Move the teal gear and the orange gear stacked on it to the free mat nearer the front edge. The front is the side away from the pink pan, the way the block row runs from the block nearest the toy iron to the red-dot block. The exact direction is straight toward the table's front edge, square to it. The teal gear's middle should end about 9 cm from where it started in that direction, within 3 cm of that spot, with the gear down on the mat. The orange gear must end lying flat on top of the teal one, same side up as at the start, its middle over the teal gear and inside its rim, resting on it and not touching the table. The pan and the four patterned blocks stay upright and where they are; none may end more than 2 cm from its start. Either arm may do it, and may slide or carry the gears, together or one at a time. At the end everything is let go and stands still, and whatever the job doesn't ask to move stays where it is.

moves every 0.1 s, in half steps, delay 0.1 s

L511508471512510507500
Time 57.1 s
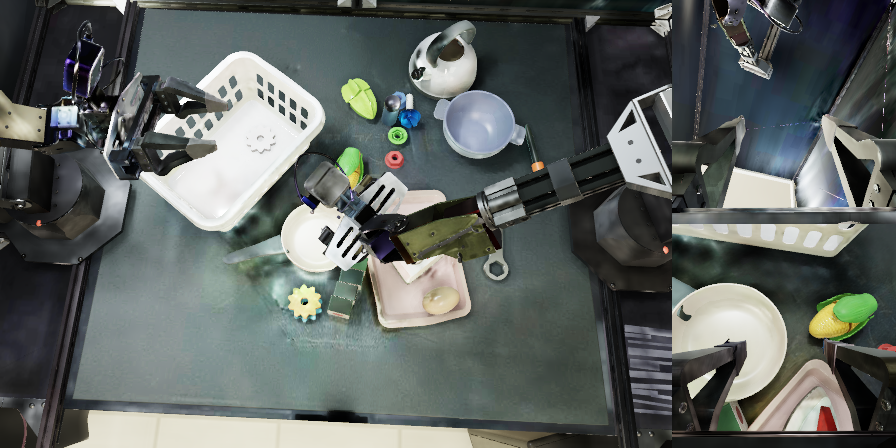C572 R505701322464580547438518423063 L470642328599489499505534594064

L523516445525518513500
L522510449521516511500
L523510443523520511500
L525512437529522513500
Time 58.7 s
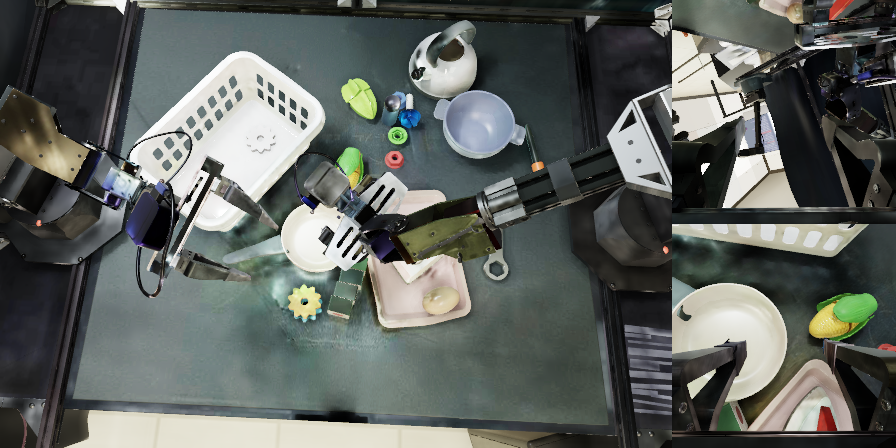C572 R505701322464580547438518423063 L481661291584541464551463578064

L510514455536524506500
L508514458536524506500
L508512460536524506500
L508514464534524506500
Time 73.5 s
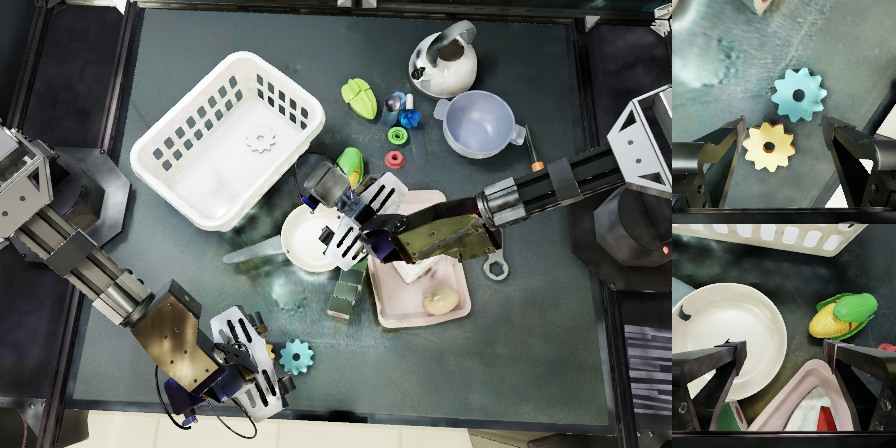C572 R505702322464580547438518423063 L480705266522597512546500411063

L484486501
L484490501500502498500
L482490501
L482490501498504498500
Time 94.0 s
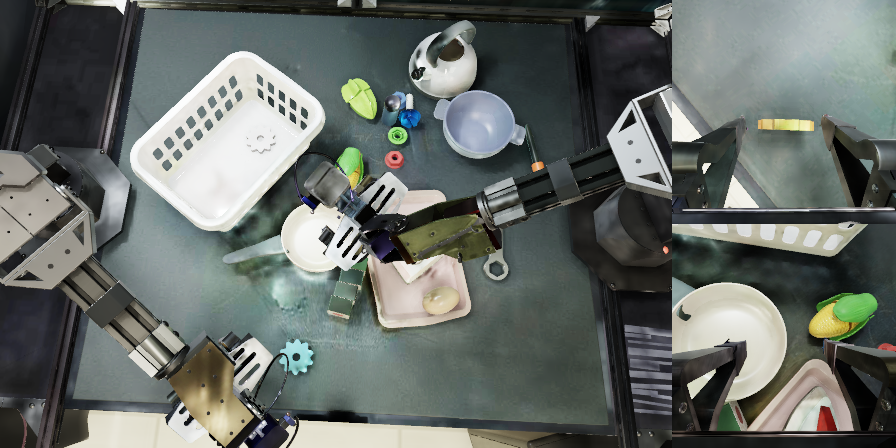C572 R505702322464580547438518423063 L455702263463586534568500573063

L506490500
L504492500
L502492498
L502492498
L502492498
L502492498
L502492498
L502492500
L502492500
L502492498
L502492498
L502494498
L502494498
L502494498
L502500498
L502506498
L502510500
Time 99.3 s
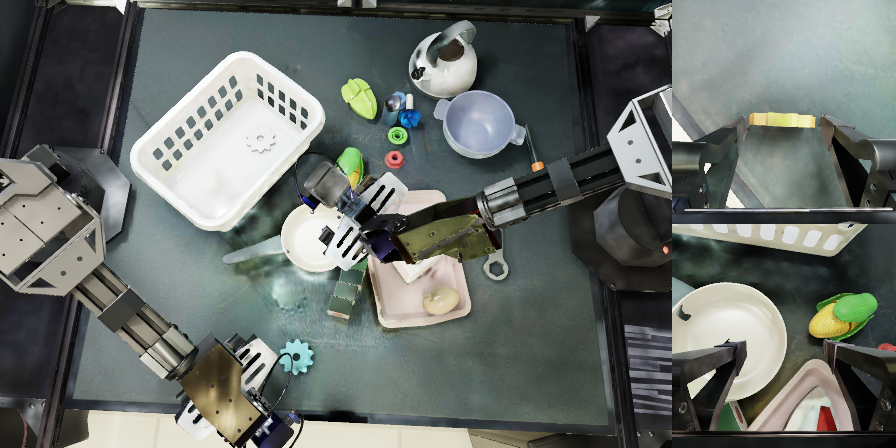C572 R505702322464580547438518423063 L456709263464587534568500574058

L502498500498500500489
L502498500498500500489
L502498500500500500489
L502498500500500500494
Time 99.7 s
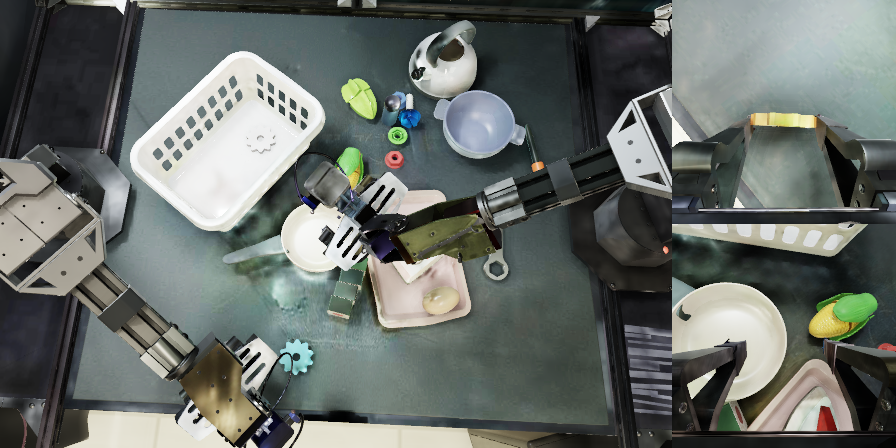C572 R505702322464580547438518423063 L456709263464587533568500574051

L502498500498500500494
L502498500498500500494
L502498500500500500504
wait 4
L506484498490500491500
L512472497481498483500
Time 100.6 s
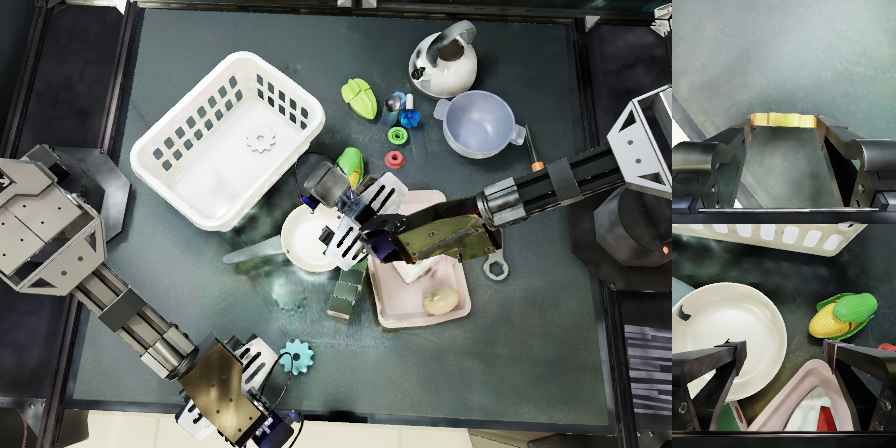C572 R505702322464580547438518423063 L456709263464587533568500574050

L518464495473498473500
L520466497468496468500
L520472497466496466500
L524474497466496466500
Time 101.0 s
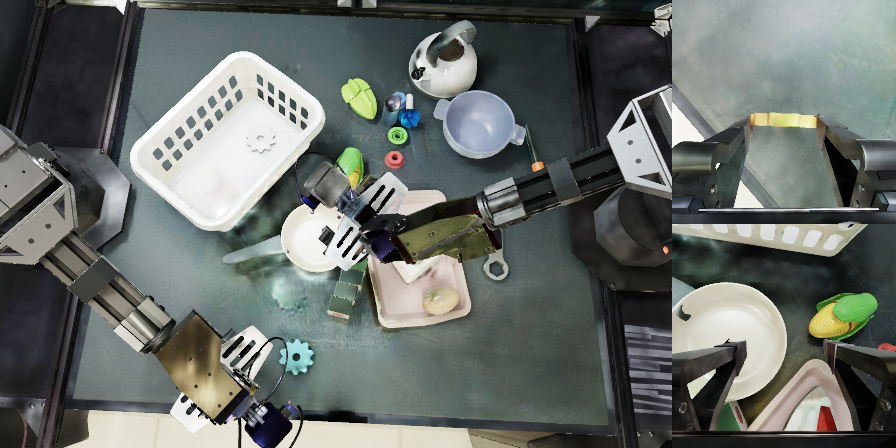C572 R505702322464580547438518423063 L459704263480596517566500575050

L528476497468496466500
L528480497468496466500
L532482496468496466500
L534482496468494466500
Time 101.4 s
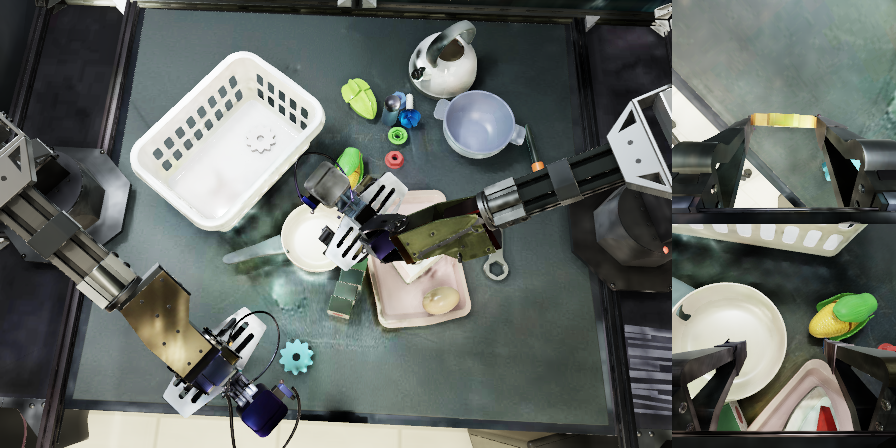C572 R505702322464580547438518423063 L463701263499600499564501577050

L536482498468494464500
L538484498468494464500
L540486498470494463500
L542488498470494463500
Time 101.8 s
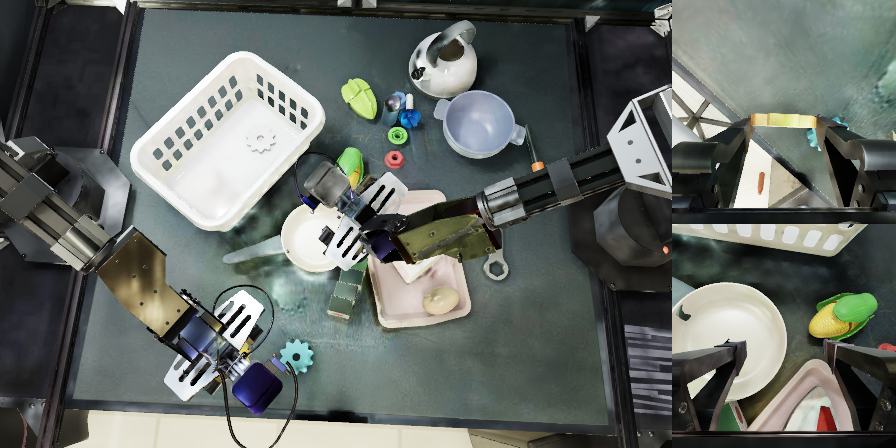C572 R505702322464580547438518423063 L469699263521596482561502579050

L544490498470494463500
L548490498472494463500
L548494498472494461500
L548498498472494461500
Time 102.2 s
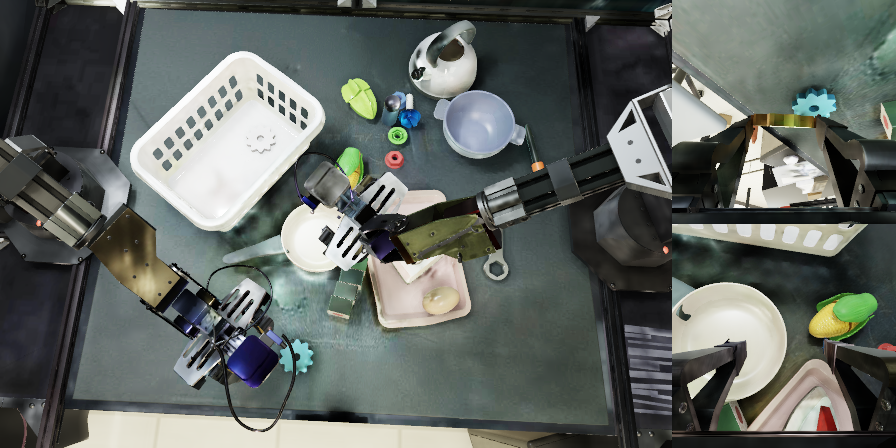C572 R505702322464580547438518423063 L477699263542585468558502581050

L548500500472494461500
L546506502474494461500
L540516502476494465500
L534520500478494469500
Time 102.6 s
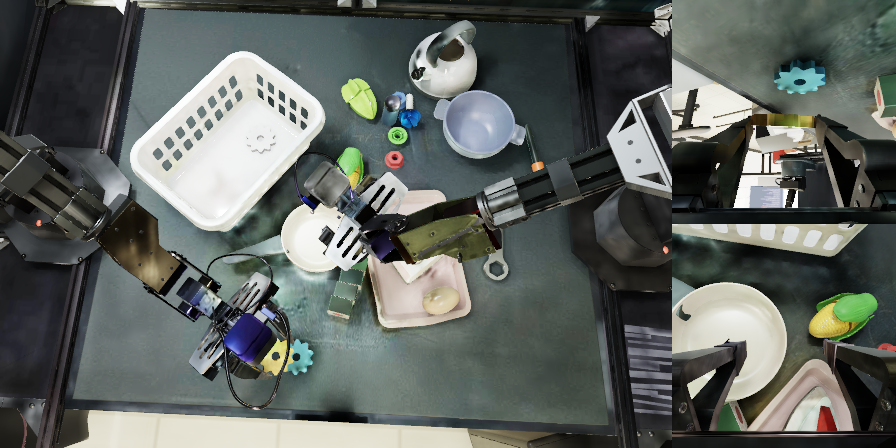C572 R505702322464580547438518423063 L485699263561567458555502583051

L524518501483496475500
L514518503487498483500
L510518504491498488500
L508518502494498490500
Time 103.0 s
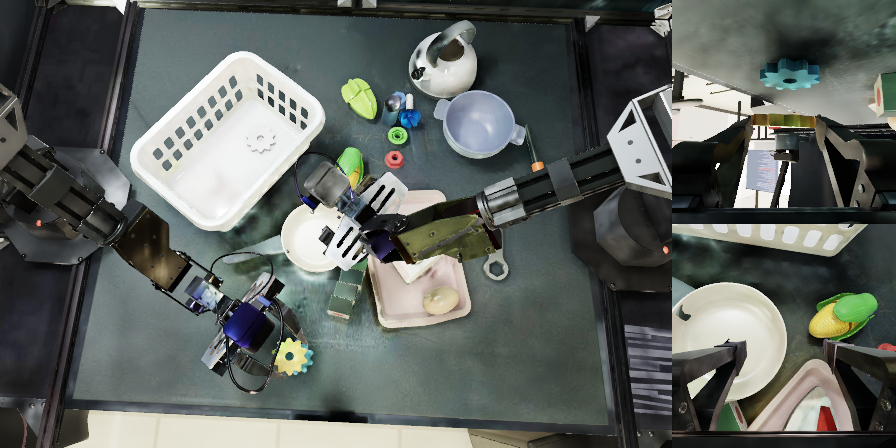C572 R505702322464580547438518423063 L489702263569555454554502584051

L504520502496500492500
L504520502496500492500
L504518502496498492500
L502512502498500494500
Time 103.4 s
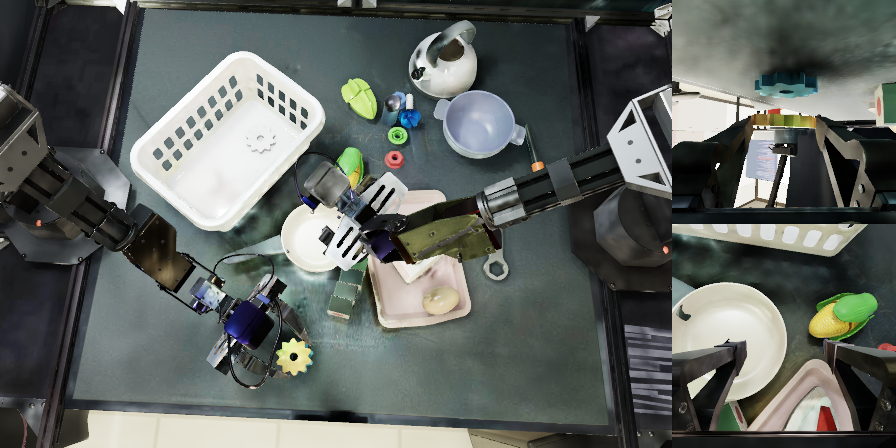C572 R505702322464580547438518423063 L490705263572551453554503584051

L500508502
L498506502
L498504502
L498504502
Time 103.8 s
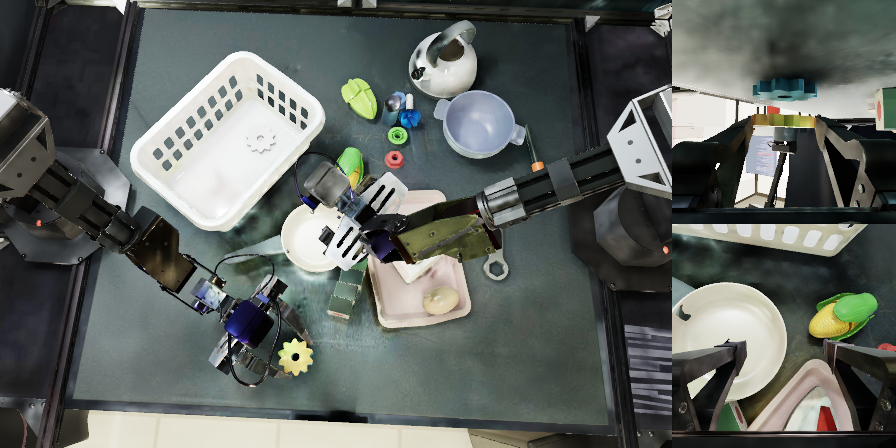C572 R505702322464580547438518423063 L490705263573550452554502584051

L498504502
L498504502
L498504502
hold
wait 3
